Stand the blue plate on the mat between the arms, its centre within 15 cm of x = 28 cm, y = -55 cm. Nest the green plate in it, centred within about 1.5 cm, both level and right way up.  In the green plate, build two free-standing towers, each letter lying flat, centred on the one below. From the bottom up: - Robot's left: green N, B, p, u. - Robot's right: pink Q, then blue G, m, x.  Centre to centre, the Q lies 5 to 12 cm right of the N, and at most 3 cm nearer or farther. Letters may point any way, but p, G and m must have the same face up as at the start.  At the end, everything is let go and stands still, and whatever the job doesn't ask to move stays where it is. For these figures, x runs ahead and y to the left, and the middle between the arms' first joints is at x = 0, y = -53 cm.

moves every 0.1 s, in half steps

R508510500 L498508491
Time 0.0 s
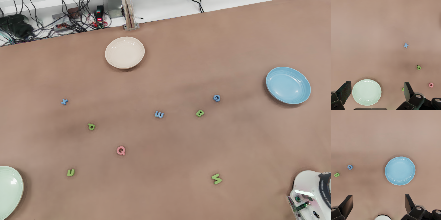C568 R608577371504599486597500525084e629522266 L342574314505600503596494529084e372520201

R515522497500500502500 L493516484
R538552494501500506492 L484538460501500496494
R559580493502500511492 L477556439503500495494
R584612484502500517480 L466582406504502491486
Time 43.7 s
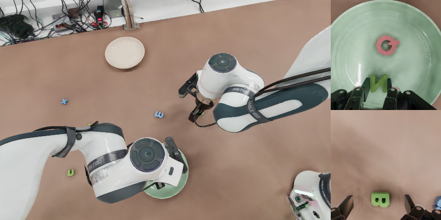C568 R535686321500600500565500576084e601535278 L486682259500600500543500410028e411536222

hold
hold
hold
hold
hold
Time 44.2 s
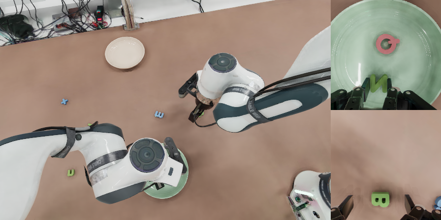C568 R535686321500600500565500576084e601535278 L486682259500600500543500410028e411536222

hold
hold
R500500500500500500460 L502500500500500500517
R500500500500500500460 L502500500498500500517
R500500500500500500460 L502488500498500500517
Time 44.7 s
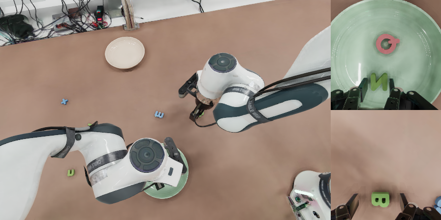C568 R535686321500600500565500576063e601535278 L486682259500600500543500410040e411536222

R500500500500500500460 L502478500498500500509
R500500500500500500460 L493446505
R500500500500500500460 L486418509
R500500500500500500469 L455412529498470500507
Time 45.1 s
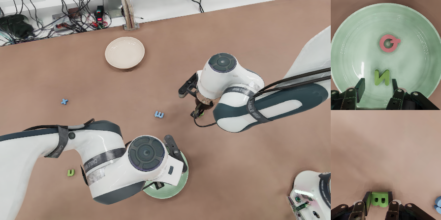C568 R535686321500600500565500576030e601535278 L485676260499600501545501411045e408533219

R500500500500500500470 L424416545497444497507
R500488500500500500470 L401446558497418497513
R500476500 L388476563497404497507
R497442495 L390498560497396497514
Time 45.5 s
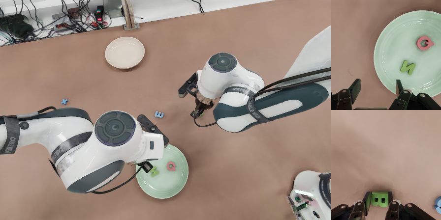C568 R535686321500600500565500576030e602534277 L471667270498600501576502435059e400527213

R495410493 L404508554497394497507
R483390467 L417510551497394495514
R473382447 L425506551499394494507
R448408411 L427504553500394492515
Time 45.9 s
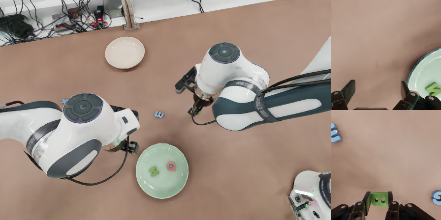C568 R530672318498600500565501576030e605529271 L456668279497600500599503485074e396526213

R431436384 L426502555501392494507
R415468364 L424502557501392494510
R407488356497504495490 L424502557501392494500
R400496361499504494490 L421502558501392494500
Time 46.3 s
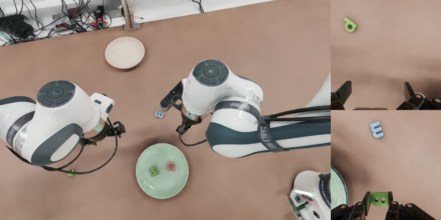C568 R517667297498600500563502577030e604527263 L442669287497600500592503540084e393526214

R394496370499506494490 L419502560501394494500
R386500376501506494490 L411504566501394494500
R379506379501504494490 L406506571501392494500
R385514390501504494490 L406530571501402494500
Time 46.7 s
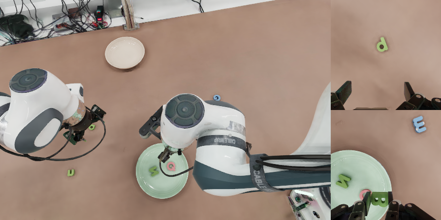C568 R502665275497600499564502577030e598529260 L427669297498600500557502582084e391526216

R389522400501504494490 L410554572501414494500
R406536424502504492490 L438578558501444494500
R423546442504504493490 L464598543501468496500
R442556467504504493490 L489596530499484496500
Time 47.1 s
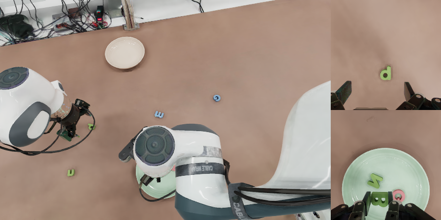C568 R490668260498600498563503578030e590534260 L416676302499600500531500595084e390529221

R456560484503506495490 L505584526499492496500
R469556501505506495490 L511562525
R475552511507506497490 L510544527
R477542513507504497490 L510532527
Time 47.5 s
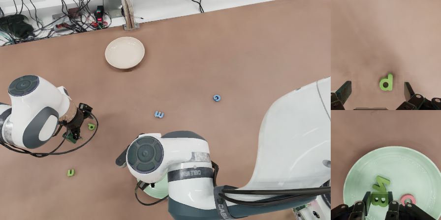C568 R489675257500600497564502577030e584539261 L416684302499600499529501596084e392532227

R477536511506504499490 L509524525
R477530509506504499490 L509520525
R477526509506504499490 L509520523
R479524510508504500490 L509518523
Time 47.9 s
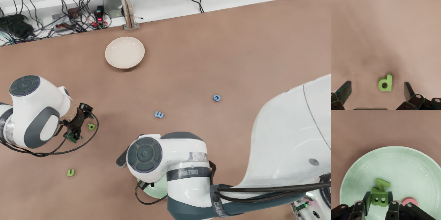C568 R488678257500600497564502577030e582540262 L416684303499600500529501596084e392533228

R479522510508504500490 L507520522
R479518510508504500490 L507520522
R479516510506504499490 L506518520
R479514512506504499490 L503514513
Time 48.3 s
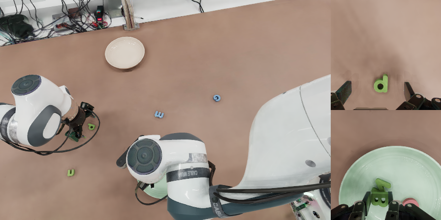C568 R488679257501600497563502577030e582541262 L416686305500600500528500596084e393534230

R481514512506504499490 L502508509
R481514512506504499490
R484514507504504499490 L500496498
R489510504 L499494496
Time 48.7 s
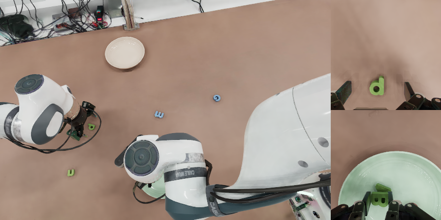C568 R486680259500600499565501576030e580542262 L417688306501600500528500596084e393535231

R496506501 L499494496
R500500502 L499494496
R503496503 L499494496
R506496501 L499494496
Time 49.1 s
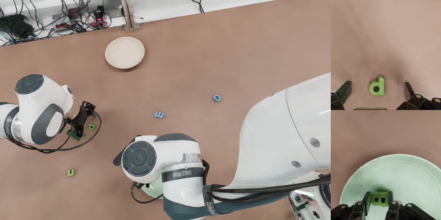C568 R485681259500600500565500576030e579543262 L417688306501600500528500596084e393535231

R506496501 L499494496
R506496501 L499494496
R504496501 L499494496
R504496501 L499494496
R502496500 L497496493
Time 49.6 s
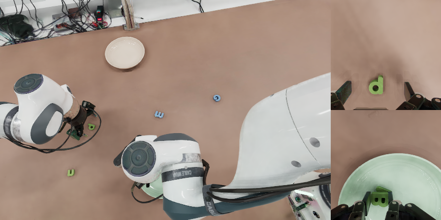C568 R485681259501600500565500576030e579543262 L417687306501600500528500596084e393535231

R502496500 L498498491
R502496500 L498500491
R502496500 L499500496
R502496498
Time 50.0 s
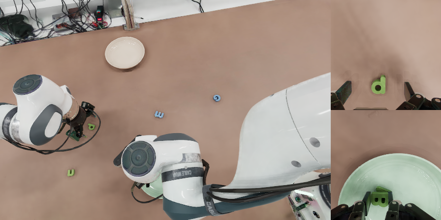C568 R485681259501600500565500576030e579543262 L417687305501600500528500596084e393535231

R502496498
R502496498
R502496500
R502496498
R502496498
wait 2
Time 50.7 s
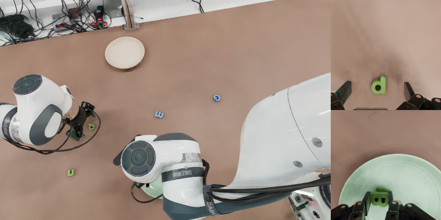C568 R485680259501600500565500576030e580543262 L417687305501600500528500596084e393535230

hold
R502502498
R504502499
R504502499500500500517 L500500500500500502460
R504502499500500500517 L500500500500500502460
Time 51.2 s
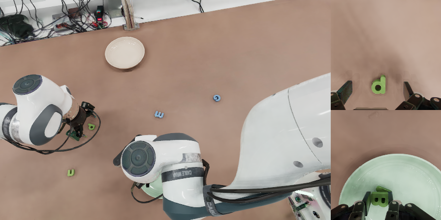C568 R485680259501600500565500576032e580543262 L417687305501600500528500596074e393535230

R502490498500500500517 L500500500500500502460
R502478498500500502512 L500500500500500502460
R508446508 L500500500500500502460
R518418518 L500500500500500502460
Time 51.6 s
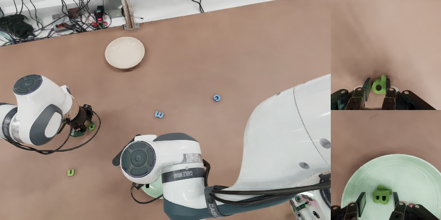C568 R485677259500600501565499576047e582541261 L417687305501600500529500596024e393535230

R550416552498506500506 L500500502500500502476
R580424581498510500506 L498500502500500500478
R607454610496512499513 L498488502500500500478
R624480624496516501508 L497476503500500500478
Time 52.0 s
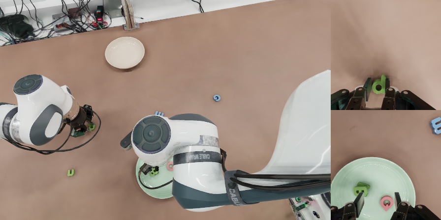C568 R495667272502600502569498572056e591533261 L417686305501600499529500596023e393534230

R629496627496518501516 L502442500
R623504628497520505509 L507410497
R615504626496520507518 L529392480
R611502625496522507510 L549384464
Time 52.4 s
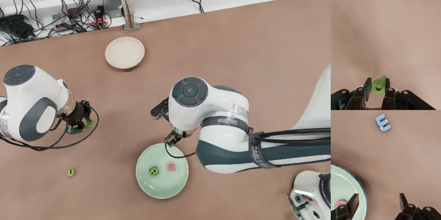C568 R515668292504600501577497564073e601528263 L419675305501600499529501596023e392530223

R607498626498522508515 L584414435
R605496628498522508507 L608446409
R605496628500522508506 L627480391
R602498629500520508500 L634500386
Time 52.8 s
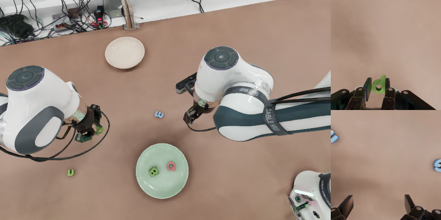C568 R534668313504600500584496554084e608526265 L437665293501600499528501596023e392525212

R602500631500520508500 L635506389
R602500631500518510500 L634506397
R590524620500516510500 L634504403
R580546612500512508500 L635502407
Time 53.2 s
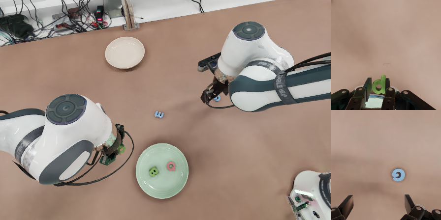C568 R552669332504600500589497545084e612526269 L459666275500600498529502596023e397524208

R550572579500506508500 L628506414
R521592552500502508500 L624508423
R497592530499500506500 L607520442
R487580520501498506500 L595532458
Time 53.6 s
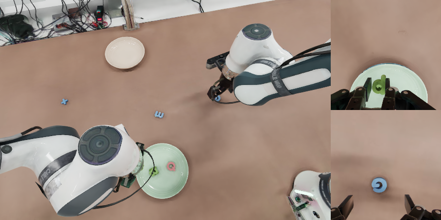C568 R558679337502600499591499542084e611529276 L476665261500600499529501596023e401525205

R483560521501496504500 L573548477
R484542525503496505500 L560560489
R486528528503496503500 L543562499
R485520529503496503500 L534560505
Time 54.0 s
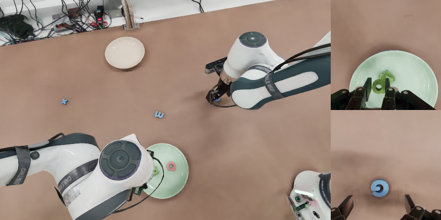C568 R558684337502600498591500542084e609532279 L482670257499600499529501596023e406527208

R485516529503496503500 L527552508
R485516529505496503500 L522544511
R485516529503496503500 L520534511
R488516528503496503500 L518530510
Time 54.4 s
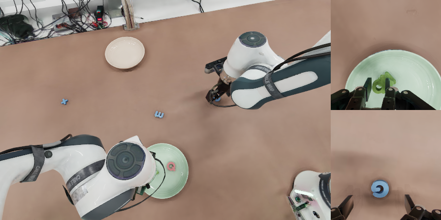C568 R558684337501600498591500542084e609532280 L483675257499600499529502596023e409529210

R488516528503496503500 L518524510
R488516524 L518522510
R492512517 L518520510
R494508509 L516518510
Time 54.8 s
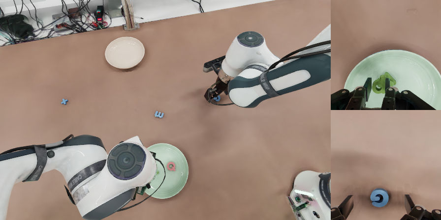C568 R557687340500600499590500543084e607534282 L483676257499600499529502596023e409530211

L516518510
R500496500 L516518510
R503494497 L515516507
R503494497 L511512507
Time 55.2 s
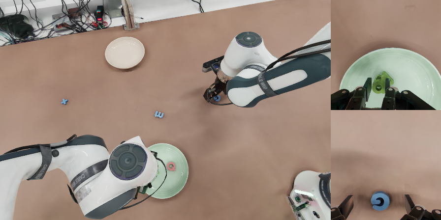C568 R556687341500600499590500543084e607535283 L484678258500600500529500596023e411531212

R503494497 L505506503
R503494497
R503494497
R503494497 L498494500
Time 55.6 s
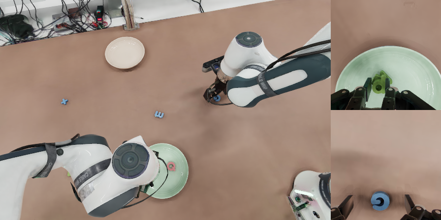C568 R556687341500600499590500543084e607535283 L485679258500600500529500596023e412532213

R503494497 L498494498
R503494497 L497496497
R503494497 L497496497
R503494497 L497496497
R505496495 L497496497
R506498493 L497496497
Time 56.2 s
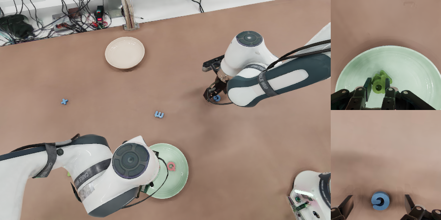C568 R556686341500600500590500543084e607534282 L485679258501600500529500596023e412532213

R506500493 L496496499
R503500495 L496496499
L496496499
L496496499
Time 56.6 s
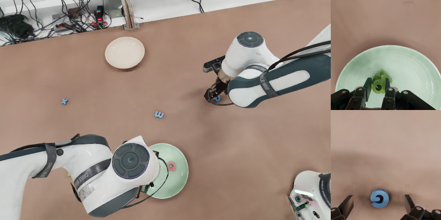C568 R557686340500600499590500543084e607534282 L486678258501600500529500596023e412532213

L494498499
L494498499
L495500497
L495500497
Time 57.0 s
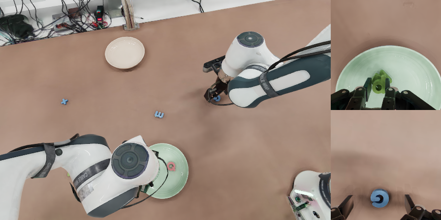C568 R557686340500600499590500543084e607534282 L485678258501600500529500596023e411531213

L497500497
hold
hold
hold
hold
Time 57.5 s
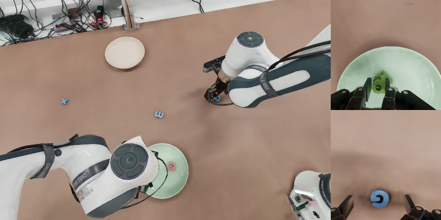C568 R557686340500600499590500543084e607534282 L485678258501600500529500596023e411531213

R498500502500500500460 L500500500500500500517
R498500502500500500460 L500500500500500500517
R498500502500500500460 L500490500500500500517
R498500502500500500460 L500478500500500500508
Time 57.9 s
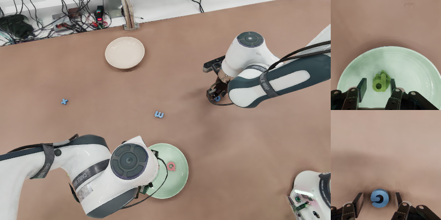C568 R557686340500600499590500543049e607534282 L485678258501600500529500596040e410531212

R500500502500500500460 L484452500500502502500
R498500502500500500460 L467428499500506502500
R498500502500500500470 L420432499500522500512
R500500502500500500470 L378444497500540498512
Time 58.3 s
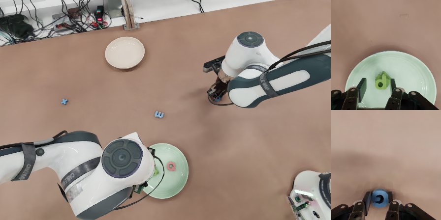C568 R557686340500600499590500543031e607534282 L480670259499600501534500594046e405527208

R500486502500500500470 L339470495498558498524
R498474502 L322488489498570498513
R495436495 L320498489498578498526
R493404486 L326502490499584494515
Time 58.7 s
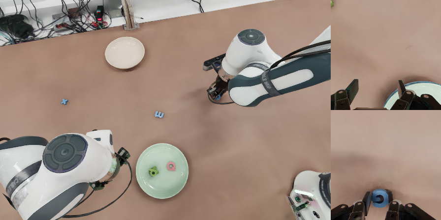C568 R556683341500600500590500544031e609532279 L452668259497600499566502575072e392521200

R472388453 L331500493499586494519
R454386422 L335500496500586492507
R429420378 L338500499502580492505
R413456346498506502490 L342500500502576492500
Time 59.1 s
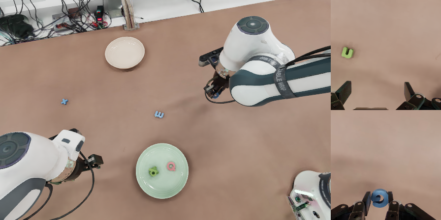C568 R547667332500600502589499545031e612526268 L425670258497600498592503540084e383519193

R405488329496506501490 L360520502504564493500
R405502327496506501490 L376540505504552493500
R405506336496506501490 L417560506505534495500
R406504344496506501490 L447574509505520497500
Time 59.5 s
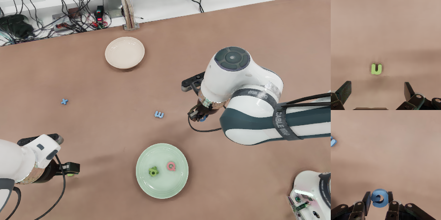C568 R531666306500600501589499545031e610524261 L406675256500600499599500517084e378519192

R402502349 L475574513502510500500
R400502351 L490570516
R398504359 L498558520
R395508364 L505546524
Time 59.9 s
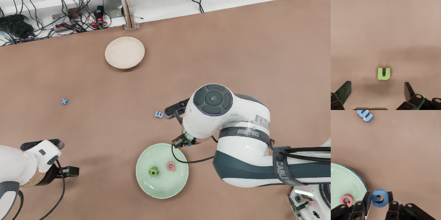C568 R517665281499600501590501544031e606525256 L403683255500600499599500514084e382520201

R404524387 L508532526
R415540405 L510524527
R434556436497504497490 L511516525
R448568458497504495490 L511512525
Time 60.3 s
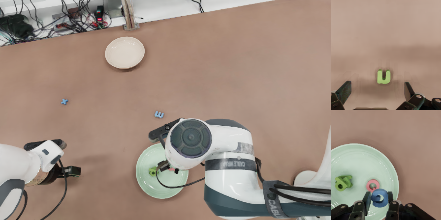C568 R507667266499600501589500545031e600527256 L403685255499600498599501514084e384521205

R462568477497504497490 L509510525
R468566489 L509510523
R474556498 L509510523
R477550501 L508510520
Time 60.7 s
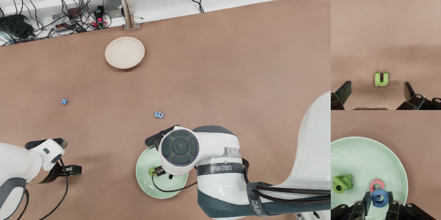C568 R505674264501600501590499545031e594531258 L404686257500600499599500513084e385522205

R479540502 L503510513
R479534502 L498508508
R480530500 L495504503
R482526500 L496500501
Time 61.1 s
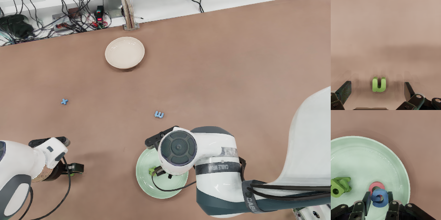C568 R505677264501600500590499544031e592532259 L404687258499600499599501513084e387523208

R482524500 L498496500
R482522500 L500494498
R482520500 L500494498
R482520500 L502494498
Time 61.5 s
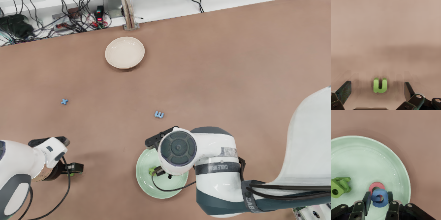C568 R505677264501600500590499544031e591533260 L404687258499600499599501513084e387523209

R482520500 L502494498
R486518499 L502494498
R490514500 L500494498
R494508501 L500494498
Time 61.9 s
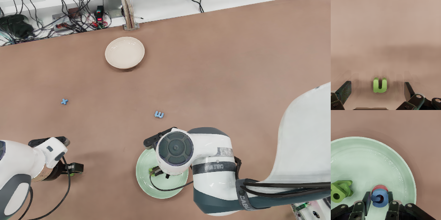C568 R503680264500600500590500543031e589534261 L404687258499600499599501513084e387523208

L500494498
R500496500 L500494498
R502494500 L499496496
R504494499 L499498494
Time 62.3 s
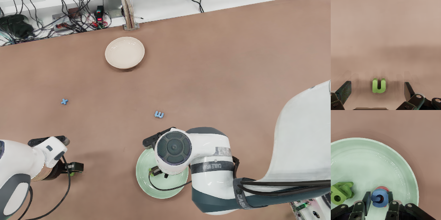C568 R502681264500600500590500543031e589535261 L405687259500600500599500513084e387523208

R504494501 L497500493
R504494501 L497500493
R504494501 L497500493
R504494501
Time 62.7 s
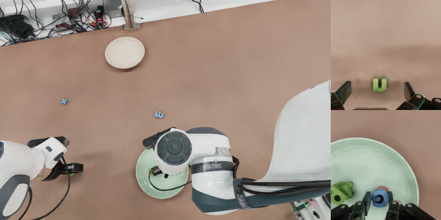C568 R502681264500600500590500543031e589535261 L404687258500600500599500513084e387522208

R504494501
R504494501
R506494501
R506496501
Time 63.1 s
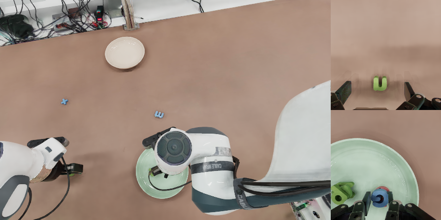C568 R502680264500600500590500543031e589535261 L404687258500600500599500513084e387522207

R506498499
R508498500
R509500498
R508500500
R506500499
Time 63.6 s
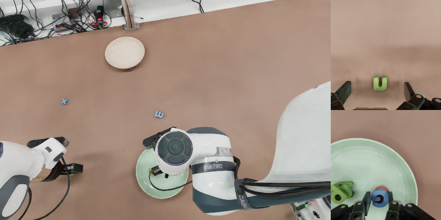C568 R503680264500600500590500543031e589535261 L404687258500600500599500513084e387522207

hold
hold
hold
hold
R500500500500500500517 L500500502500500500460
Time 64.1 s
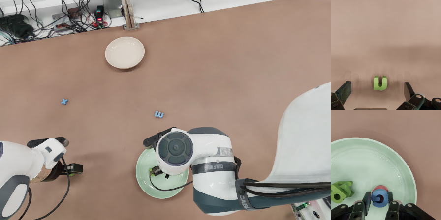C568 R503680264500600500590500543031e589534260 L404687258500600500599500513083e387522207

R500500500500500500517 L500500502500500500460
R500490500500500500517 L500500502500500500460
R500478500500500500512 L500500502500500500460
R498450508 L500500502500500500460
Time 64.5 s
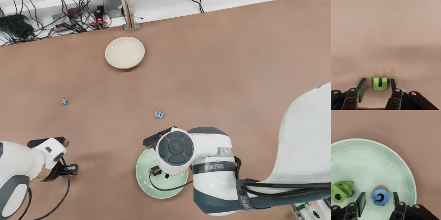C568 R503679264500600501590500543047e590534260 L404687258500600500599500513033e387522207

R498426516 L500500502500500500460
R490422545496512499508 L500500502500500500475
R482428572496522499508 L500500502500500500479
R471456610494540501523 L500488502500500500479
